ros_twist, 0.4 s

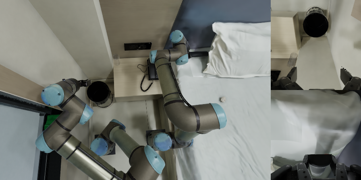R 616 -483 644, 10 -59 -80, 99 16 0, 47. L 380 273 801, 51 1 -86, -1 100 1, 87. Camera 74 0 1568, 29 -6 -96, -8 -100 3

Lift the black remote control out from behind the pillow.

right_twist: {linear: {x: -0.010, y: 0.057, z: 0.001}, angular: {x: 0.00, y: 0.00, z: 0.00}}
right_gripper: {position: 0.006}
left_twist: {linear: {x: 0.000, y: 0.000, z: 0.000}, angular: {x: 0.00, y: 0.00, z: 0.00}}
left_gripper: {position: 0.087}
